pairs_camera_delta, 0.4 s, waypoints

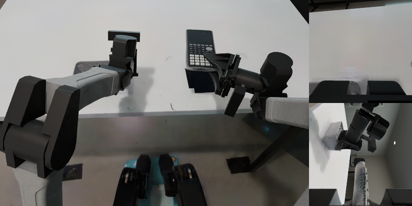R 155 -131 654, -91 -33 24, 1 -61 -79, 20. L -101 -123 788, -6 -43 90, 100 3 8, 2. Camera 614, 1 -60 -80

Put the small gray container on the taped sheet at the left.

R: position x=+0 y=+0 z=+0 grip=-20 | L: position x=+0 y=+0 z=+0 rotation rx=-0.5 ry=+0.0 rz=+0.0 grip=+48
